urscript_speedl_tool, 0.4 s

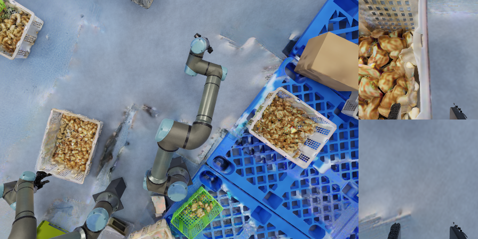R 181 1448 288, 23 94 25, -70 -2 72, 48. L -894 1528 -613, 40 91 -11, -34 4 -94, 48. Camera 1749, 1 99 -13, 100 -1 0

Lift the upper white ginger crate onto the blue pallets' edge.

speedl(in_tool([0.177, 0.199, -0.024, -0.19, 0.03, -0.45]), a=5) # right
rq_move(114) # right
speedl(in_tool([0.000, 0.000, 0.000, 0.00, 0.00, 0.00]), a=5) # left
rq_move(116) # left
